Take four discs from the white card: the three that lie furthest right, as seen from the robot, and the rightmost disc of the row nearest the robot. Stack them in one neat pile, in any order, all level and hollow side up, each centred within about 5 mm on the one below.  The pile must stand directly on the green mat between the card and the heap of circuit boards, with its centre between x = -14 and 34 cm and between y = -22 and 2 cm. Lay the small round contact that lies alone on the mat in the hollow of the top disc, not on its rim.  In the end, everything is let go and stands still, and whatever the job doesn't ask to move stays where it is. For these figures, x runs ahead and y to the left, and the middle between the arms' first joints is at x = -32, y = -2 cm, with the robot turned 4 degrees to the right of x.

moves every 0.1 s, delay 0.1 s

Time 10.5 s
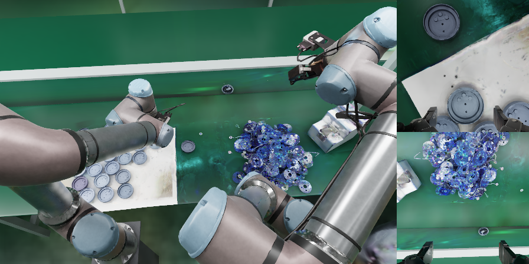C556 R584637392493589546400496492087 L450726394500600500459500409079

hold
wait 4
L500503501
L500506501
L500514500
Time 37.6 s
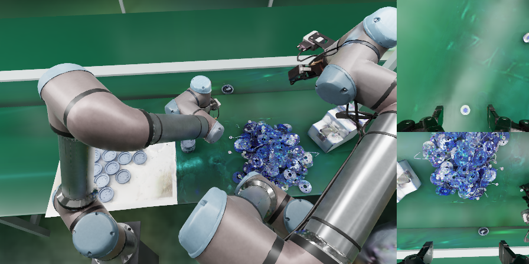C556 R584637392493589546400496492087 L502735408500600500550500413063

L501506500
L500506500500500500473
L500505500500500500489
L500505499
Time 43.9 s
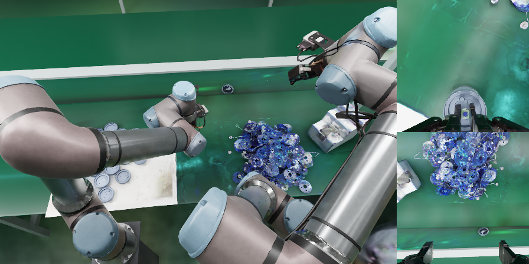C556 R584637392493589546400496492087 L488723389500600500550500413013

L499503500500500500508
L499503500500500500508
L499502500500500500508
L500501500500500500505
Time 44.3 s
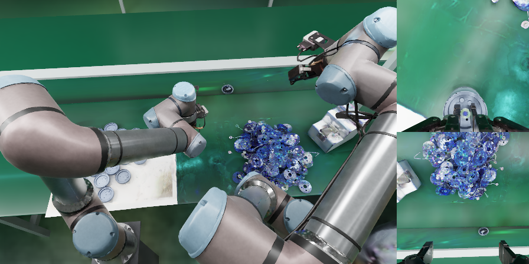C556 R584637392493589546400496492087 L488724389500600500550500413020

hold
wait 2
L500491500
L500483500
L498457499500500500540
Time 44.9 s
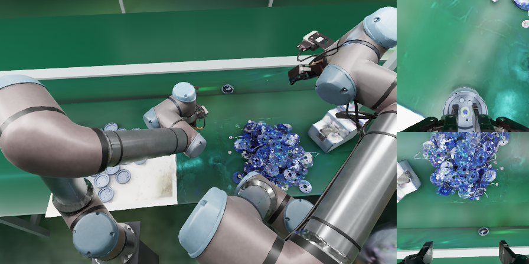C556 R584637392493589546400496492087 L488724389500600500550500413021

L497434499500500500540
L487416493500500500540
L477406488500500500540
L464418481500500499540
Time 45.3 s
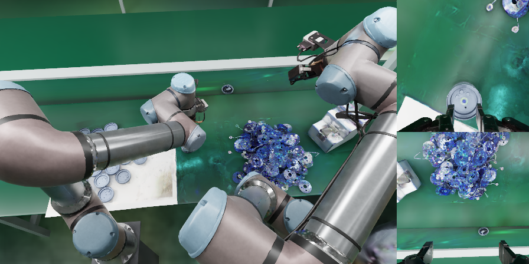C556 R584637392493589546400496492087 L487712388499600500550500413041

L454433476501500499539
L457455477501500499527
L463473480501500500527
L474486486500500500520
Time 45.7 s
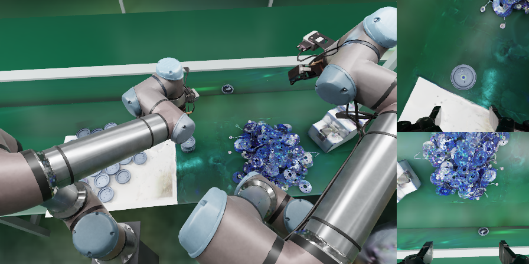C556 R584637392493589546400496492087 L478695383500600500550500413075

L484493492500500500506
L491497496
L495498498
L497499499
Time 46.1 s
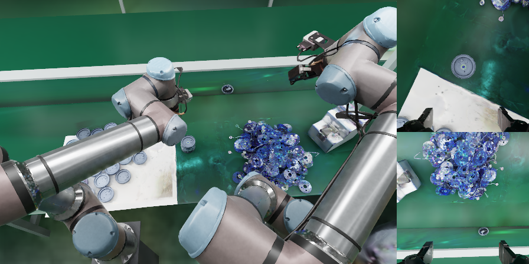C556 R584637392493589546400496492087 L473692380500600500550500413088

L498499499
hold
hold
hold
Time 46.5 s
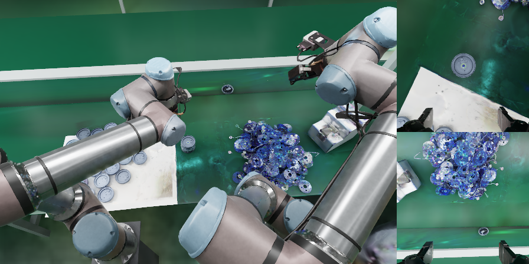C556 R584637392493589546400496492087 L472692380500600500550500413088

hold
hold
hold
hold
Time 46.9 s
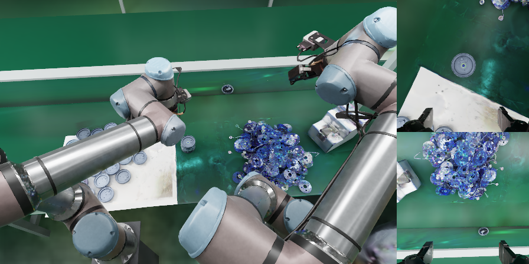C556 R584637392493589546400496492087 L472692380500600500550500413088

hold
hold
hold
hold
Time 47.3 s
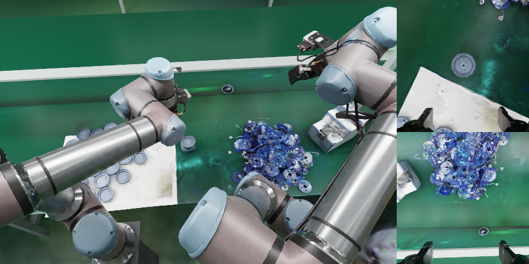C556 R584637392493589546400496492087 L472692380500600500550500413088

hold
hold
hold
hold
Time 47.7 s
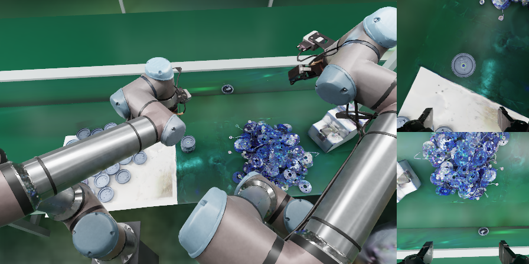C556 R584637392493589546400496492087 L472692380500600500550500413088

done
